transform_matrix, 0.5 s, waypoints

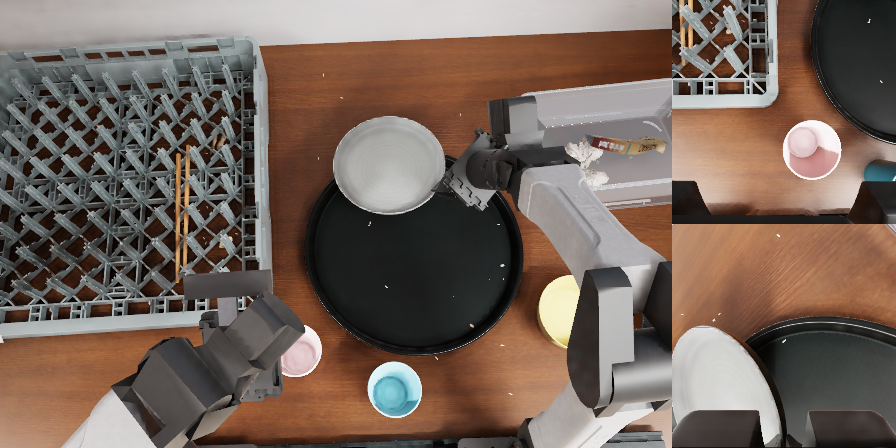R 407 -143 87, 45 25 -85, -52 -70 -49, 4. L 117 128 173, 37 -5 -93, 2 -100 6, 37. Camera 37 17 902, 36 1 -93, -3 -100 -2
right matrix: 0.724 -0.520 0.453 0.407 -0.664 -0.703 0.255 -0.143 0.185 -0.485 -0.855 0.087; gripper: 0.004
left matrix: 0.929 0.016 0.371 0.117 0.037 -0.998 -0.050 0.128 0.369 0.060 -0.927 0.173; gripper: 0.037

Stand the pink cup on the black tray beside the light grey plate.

right matrix: 0.667 -0.514 0.540 0.367 -0.707 -0.664 0.243 -0.155 0.234 -0.544 -0.806 0.090; gripper: 0.000
left matrix: 0.930 0.015 0.366 0.117 0.034 -0.998 -0.044 0.127 0.365 0.054 -0.929 0.172
